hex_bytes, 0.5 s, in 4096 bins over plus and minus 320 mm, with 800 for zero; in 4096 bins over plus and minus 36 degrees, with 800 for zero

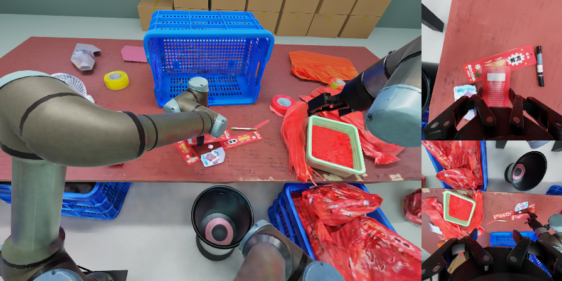R 331 342 408, -3 87 49, -100 0 -7, 88. L -32 713 619, -1 100 0, -25 0 97, 65. Camera 769, 3 76 65, 100 -4 0

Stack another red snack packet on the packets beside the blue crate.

800800800800800800000A6083578080F7E33C7B88
